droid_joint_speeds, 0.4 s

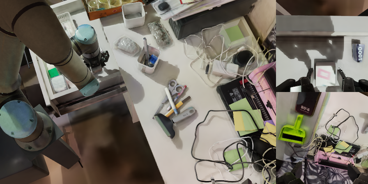R joints 44 -126 110 -95 -70 -41, 378 -368 433, 47 1 -88, 0 100 1, 88. L joints 86 -60 143 -173 -91 -73, 370 413 -101, 0 -1 -100, -94 34 0, 50. Camera 115 -175 1371, 21 24 -95, 76 -65 0

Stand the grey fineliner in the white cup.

[0.00, 0.00, 0.00, 0.00, 0.00, 0.00, 0.00, -0.01, -0.69, -0.03, 0.72, 0.00, 0.02, 0.43]
